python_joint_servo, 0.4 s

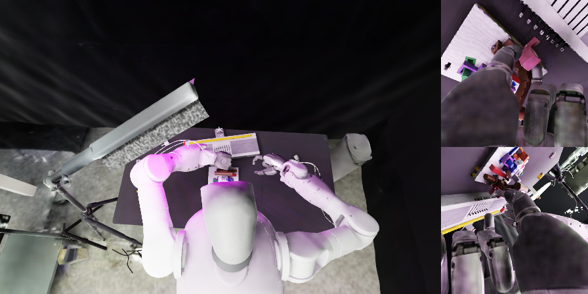R joints 56 -67 16 103 -81 3 4, 409 -141 126, -10 64 -76, -99 -13 3, 36, tips -47 -73 199, -45 -119 200, -26 -79 97, -5 -80 91, 14 -85 82. L joints 104 -18 -50 78 -129 -31 13, 450 24 51, 31 -4 -95, 1 -100 5, 29, tips -43 83 193, -42 121 193, -22 83 95, -3 85 90, 15 90 78. Camera 7 29 1301, 40 1 -91, 1 -100 -1
right.servo_j([0.974, -1.174, 0.275, 1.789, -1.406, 0.046, 0.072])
right.gripper.move(0.036)
right.move_thumb(-0.047, -0.073, 0.199)
right.move_index(-0.045, -0.119, 0.200)
right.move_middle(-0.026, -0.079, 0.097)
right.move_ring(-0.005, -0.080, 0.091)
right.move_little(0.014, -0.085, 0.082)
left.servo_j([1.819, -0.317, -0.872, 1.357, -2.258, -0.538, 0.234])
left.gripper.move(0.029)
left.move_thumb(-0.043, 0.083, 0.193)
left.move_index(-0.042, 0.121, 0.193)
left.move_middle(-0.022, 0.083, 0.095)
left.move_ring(-0.003, 0.085, 0.090)
left.move_little(0.015, 0.090, 0.078)

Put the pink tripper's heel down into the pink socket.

right.gripper.move(0.038)
right.move_thumb(-0.046, -0.074, 0.199)
right.move_index(-0.045, -0.119, 0.199)
left.servo_j([1.837, -0.326, -0.873, 1.382, -2.257, -0.530, 0.232])
left.gripper.move(0.033)
left.move_thumb(-0.044, 0.082, 0.193)
left.move_index(-0.042, 0.122, 0.194)
